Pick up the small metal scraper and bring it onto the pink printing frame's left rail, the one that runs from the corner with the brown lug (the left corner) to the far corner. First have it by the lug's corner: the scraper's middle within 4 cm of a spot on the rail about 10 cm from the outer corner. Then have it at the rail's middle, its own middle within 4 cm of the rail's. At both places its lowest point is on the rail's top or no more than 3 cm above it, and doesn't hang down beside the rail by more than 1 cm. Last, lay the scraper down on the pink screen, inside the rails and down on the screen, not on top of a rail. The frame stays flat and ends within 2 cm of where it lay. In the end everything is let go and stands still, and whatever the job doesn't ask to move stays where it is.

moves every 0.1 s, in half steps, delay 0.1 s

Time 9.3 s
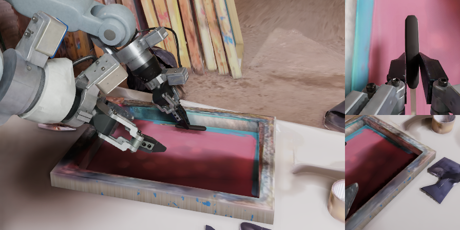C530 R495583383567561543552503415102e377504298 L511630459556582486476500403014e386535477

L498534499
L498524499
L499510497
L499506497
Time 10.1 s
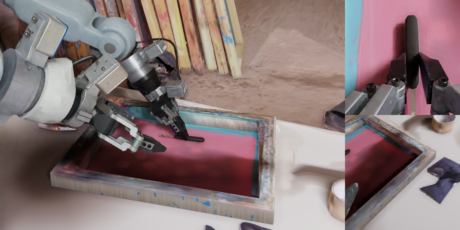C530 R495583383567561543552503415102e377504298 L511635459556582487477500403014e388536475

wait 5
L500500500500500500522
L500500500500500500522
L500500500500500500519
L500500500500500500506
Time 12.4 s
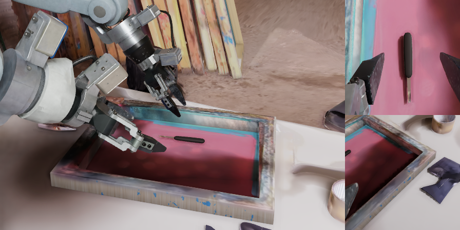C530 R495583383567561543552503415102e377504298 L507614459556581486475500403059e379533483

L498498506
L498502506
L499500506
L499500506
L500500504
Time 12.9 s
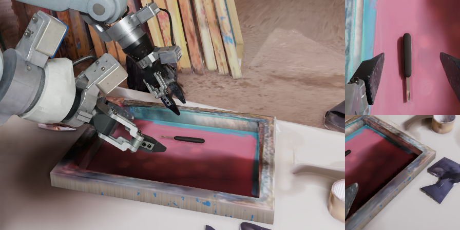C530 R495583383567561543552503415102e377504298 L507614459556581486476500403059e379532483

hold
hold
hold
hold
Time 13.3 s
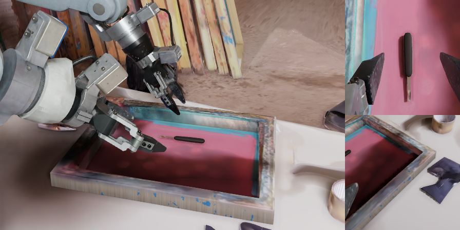C530 R495583383567561543552503415102e377504298 L507614459556581486476500403059e379532484

hold
hold
hold
hold
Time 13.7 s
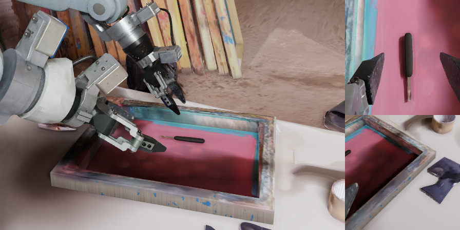C530 R495583383567561543552503415102e377504298 L507614459556581486476500403059e379532484

hold
hold
hold
hold
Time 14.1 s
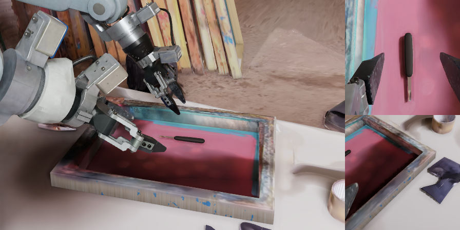C530 R495583383567561543552503415102e377504298 L507614459556581486476500403059e379532484

done
